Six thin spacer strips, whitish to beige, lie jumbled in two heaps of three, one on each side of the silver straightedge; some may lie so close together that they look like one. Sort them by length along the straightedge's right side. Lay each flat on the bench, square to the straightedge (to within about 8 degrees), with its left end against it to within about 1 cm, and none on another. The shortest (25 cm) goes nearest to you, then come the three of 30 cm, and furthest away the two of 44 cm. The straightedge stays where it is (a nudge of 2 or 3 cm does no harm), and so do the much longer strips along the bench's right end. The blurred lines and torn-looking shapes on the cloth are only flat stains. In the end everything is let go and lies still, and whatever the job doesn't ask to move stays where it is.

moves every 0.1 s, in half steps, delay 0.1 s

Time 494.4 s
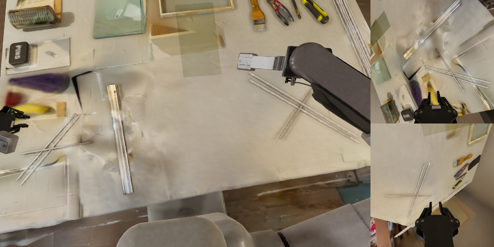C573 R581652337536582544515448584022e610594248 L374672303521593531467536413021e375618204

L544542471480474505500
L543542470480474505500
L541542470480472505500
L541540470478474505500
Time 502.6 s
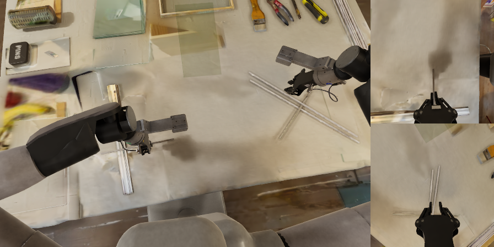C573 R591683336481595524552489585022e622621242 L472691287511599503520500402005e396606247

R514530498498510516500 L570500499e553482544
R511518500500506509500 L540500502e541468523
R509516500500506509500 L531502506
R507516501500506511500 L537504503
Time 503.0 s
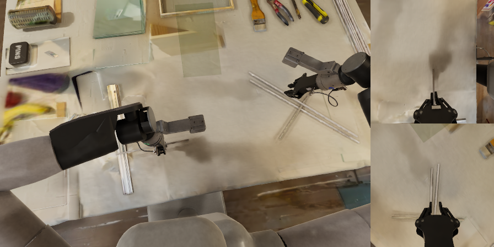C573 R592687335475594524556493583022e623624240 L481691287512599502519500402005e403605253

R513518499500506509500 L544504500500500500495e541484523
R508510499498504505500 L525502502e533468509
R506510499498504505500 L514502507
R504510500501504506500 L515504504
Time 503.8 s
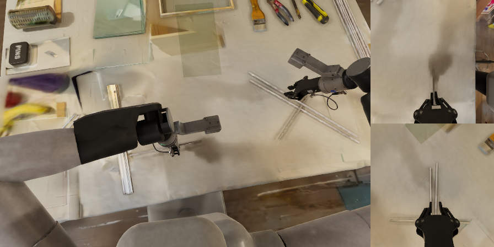C573 R594691336468591525559499580022e624625239 L492693287513599502520499402005e414598258

R506508499499504503500 L509504505
R506508499499504503500 L512504501e530472498
R506506499 L509502500e526472495
R504504500 L498500505
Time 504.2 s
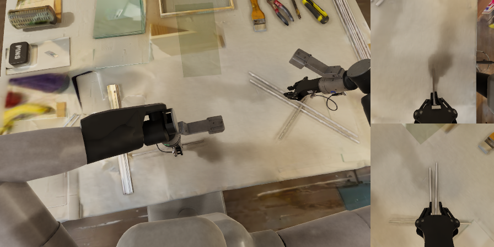C573 R594692335467591525560500580022e624626239 L494694287512599503520500402005e418594258

hold
hold
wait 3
R505502496
R507504492
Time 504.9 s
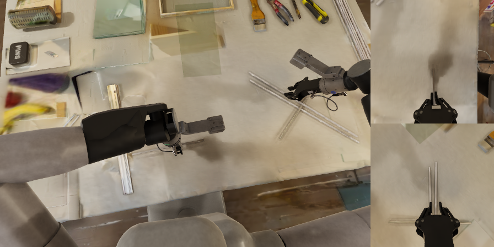C573 R595692335467591526561500579022e624626239 L494694287512599503520500402005e419592257

R509504491 Le522472490
R504502494 Le527464486
R501506497 L493498503
R497510499
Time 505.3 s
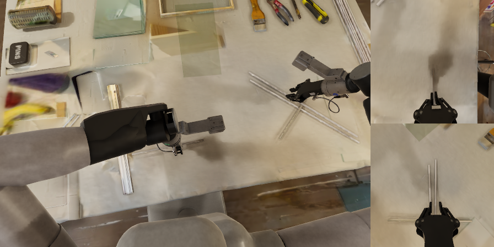C573 R597693334467591526561500579022e624627238 L494694287512599503520500402005e421589256

R497510499
R497512499 Le524472489
R497512499 Le527470488
R499512498 L496500502
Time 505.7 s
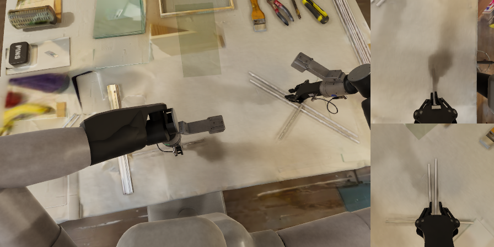C573 R597695334467591526561500579022e624627238 L494694287512599503520501402005e423587255

R497508499
R497508499
R498508501
R497508499 Le515486493
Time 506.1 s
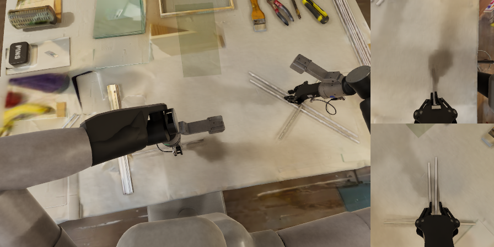C573 R596697334467591526561500579022e624627238 L494694287512599503520500402005e424585254

R500508500 Le515486493
R498508501
R499508498
R500500500
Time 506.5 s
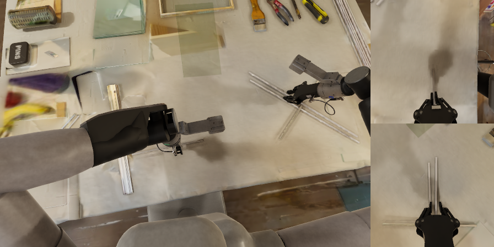C573 R596698335466590526561500579022e624627238 L494694287512599503520501402005e426584254

hold
hold
hold
L499512503502498495495
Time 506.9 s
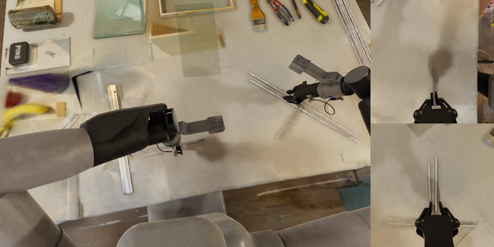C573 R596698335466591526561500579022e624627238 L494694287512599503520500402005e425584254

R500502500 L500524504501498488495
R501504502501500502479 L496528502501498488495
R501506502501500502479 L494524501502498490495
R501504502500500500489 L490516498e468528506
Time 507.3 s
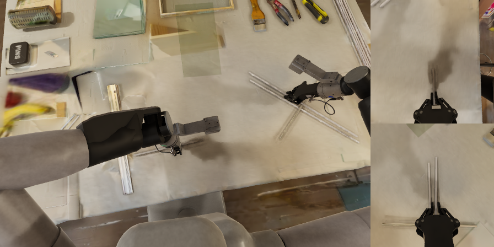C573 R596698335466590526561500579005e624627238 L494698288520598505521501402005e421587254

L486510498e471526504
R500494500503500501500 L492506497
R500488500503500503500 L493502499
R501476502504500505497 L494502501
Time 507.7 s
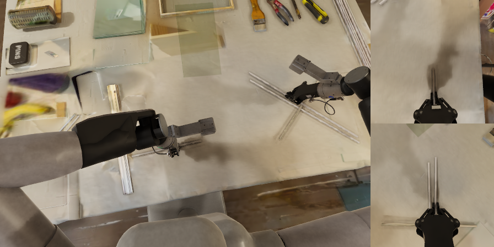C573 R596698335466590526561500579005e624627238 L492699287520598505521500402005e418590255

R497468503504500505497 L496504502
R500464504 L498502501500500500514
R500464504 L498502501500500500511e491512504
R498476505 L498492501500500500508e489510500
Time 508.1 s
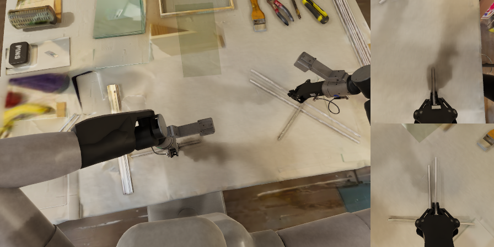C573 R597692335464589527561500579005e624627237 L491700287520598504521500402015e417590254

R500490504 L503482501
R499496503 L501478502
R499496503 L501478502
R499496503 L501480502
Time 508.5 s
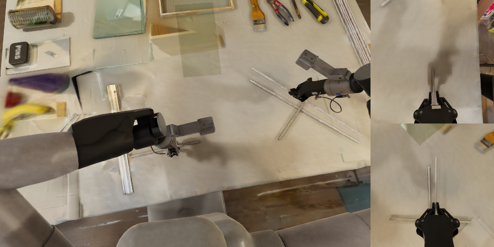C573 R597691335464589528561500579005e624627237 L491697287520598504521500402015e416590254

R499496503 L501482502
L499484503
L499484503
L499486503
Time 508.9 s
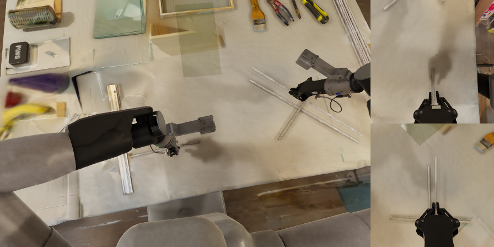C573 R597691335464589528561500579005e624627237 L491694287520598504521500402015e415589252

L501490502
L501494502
hold
hold
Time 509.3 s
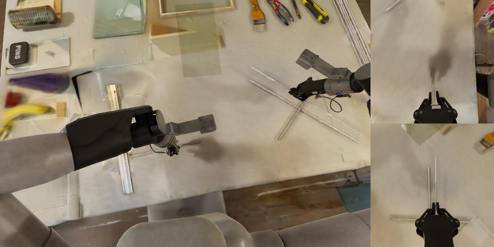C573 R597691335464589528561500579005e624627237 L491693287520598504521500402015e415588252

hold
R479500498500496500497 L479496503500496500526
R462500498500492500497 L461492502501492502526
R445500494500488500497 L442492502499490503517
R438502493500486500497 L435492503499488503500
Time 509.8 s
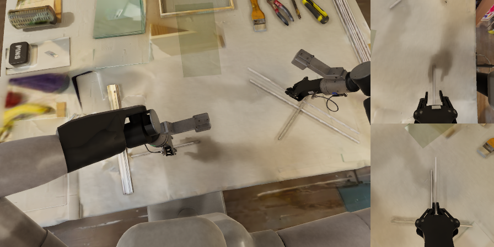C573 R592690335463589527558500581005e624627238 L487691287520598505524500403039e411588249

R433502493500484500497 L429496503501486502500
R433502493499484498497 L430500501501488502500
R433504493499484498497 L429502499499488503500
R433504493499484498497 L432502500499486503500e449524466
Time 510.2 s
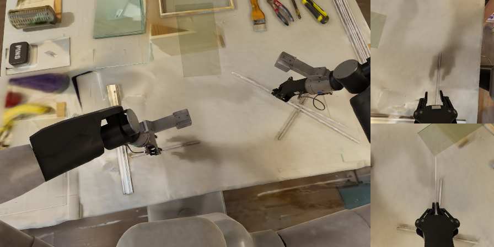C573 R577690334460589522548500588005e623624241 L471691288518598507533501406040e401589241

R433504493500486500497 L432500500499486503500e449530464
R431502494500486500497 L436500500498488501500
R433504493499484498497 L432502500498488501500
R433504493499484498497 L430502501498486501500
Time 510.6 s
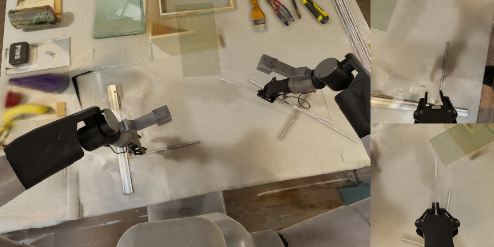C573 R564690333457589518539500592005e621622246 L458691288515599507541501409040e393593233

R433504493500484500497e485502531 L432500500498486501500e460532459
R433502493500484500497e485504531 L433500502499486503500e460536459
R434506490497484499497 L435500503500486500500
R434506490499484498497 L433500502500486500500
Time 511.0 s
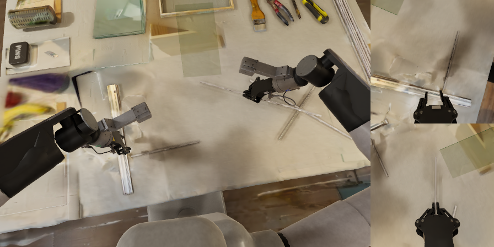C573 R552689332456588514530500595005e618621252 L446691288513599508548500412040e387597226

R433504493500486500497 L431500503498486501500
R433504493500486500497 L431500503499486503500e472536462
R433504493499484498497 L429500503499486503500e470544463
R432504491499484498497 L435502503499486498500
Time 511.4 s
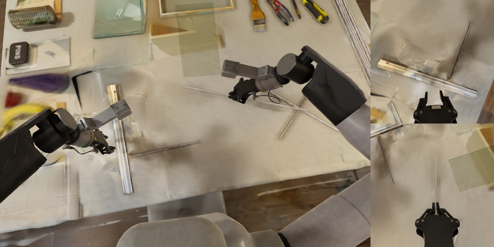C573 R537690331455589509519500598005e613619260 L430691289511599508557501418040e381602218

R434504495500484500497e471504537 L434500504500486500500
R435504496500486500497e471508537 L431500503498486501500
R434506495500486500497 L432500504498486501500e482538471
R433504493499486498497 L430500505501486502500e482546471
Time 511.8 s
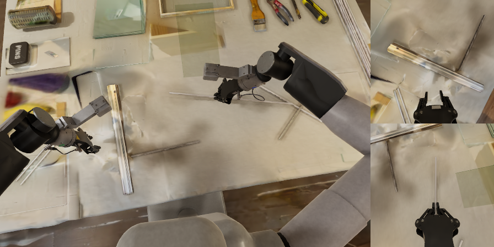C573 R524690330454589504509500600005e606618267 L416690289509599508564501423040e378607212

R434502495499484498497 L437502502499486498500
R434502495500484500497 L435502501498486501500
R433504493500486500497 L431500503499486503500
R436504494500486500497 L431500503498486501500e492532482
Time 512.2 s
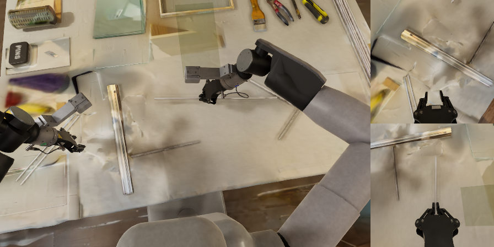C573 R512690329454589500499500600005e599617273 L405691289508599508570500428040e376612208

R434504495500486500497 L429500503498486501500e491536484
R434504495500486500497e453512532 L433504502500486500500
R460502494499490498497e471512519 L461504500500492500500
R465506496499492498497 L465504500500492500500
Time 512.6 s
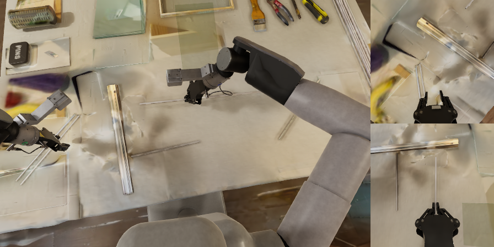C573 R499689328454589496490499599005e591618279 L392691290506599508575501434040e375617205

R464508499500492500497 L461504500498492501500
R458508495500490500497 L456504500498492501500
R479506496 L473502499
R482506499 L478504499500496500500e497514497
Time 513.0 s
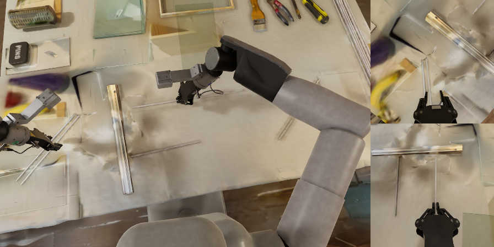C573 R493690327454589493484500599005e585619283 L385691290506600508578500438040e375617205

R482508499500496500497 L478506499e497514499
R479508498 L478506501500496500500
R486506498500496500497 L482506499498496501500
R488506499 L485504500
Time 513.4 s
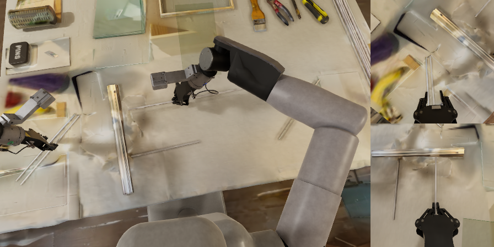C573 R489691327454589492482500598005e582619284 L381692290506600508580500440040e375619204

R489506500499498498497 L485504500498496501500
R487506499499496498497 L484506498
R487508499 L484506498
R494508501 L488504499
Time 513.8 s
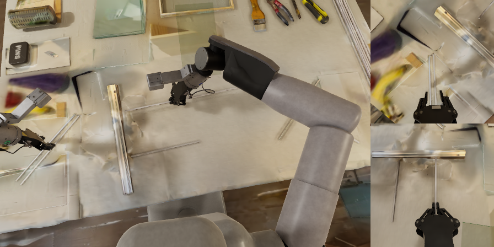C573 R486692327455589490479500598005e579619285 L378692290506600507581500441040e375619205

R500504500 L495504498
hold
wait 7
L500506500
L500510500
